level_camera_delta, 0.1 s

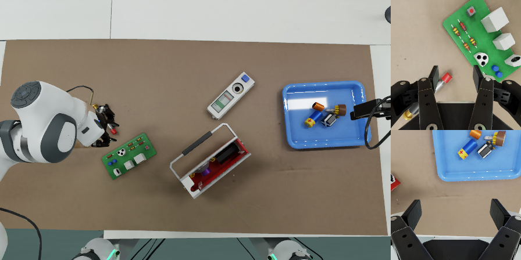R 438 530 94, -2 100 -6, 100 2 0, 87. L -298 761 77, 17 97 -14, -9 -13 -99, 53. Camera 867, 0 99 11, 100 0 0

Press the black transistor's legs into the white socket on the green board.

R500500500500500500501 L455507530496490491499
